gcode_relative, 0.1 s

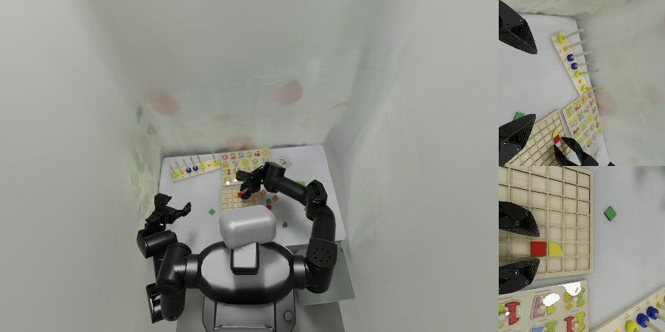R 484 42 28, -5 49 -87, 100 8 -1, 36. L 375 328 217, 76 -24 -60, -30 -95 1, 92. Camera -120 -21 1444, 49 1 -87, 0 -100 -1

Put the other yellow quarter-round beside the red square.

T1 G91 G1 X2.0 Y-13.8 Z7.4 A0.2 B0.0 C-0.8 S36.9
